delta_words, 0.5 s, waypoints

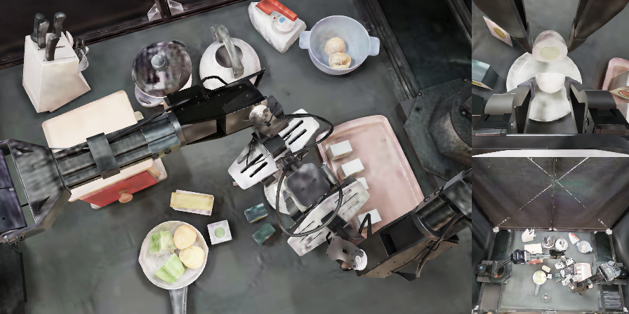R 97 686 125, -33 75 57, 77 -14 63, 35. L 69 651 150, 29 94 -20, 77 -11 62, 35. Camera 709, -2 97 26, 100 2 0

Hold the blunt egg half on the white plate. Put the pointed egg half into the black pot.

R up 1 tipaway 0 open 15 L right 1 up 2 tipaway 0 close 11
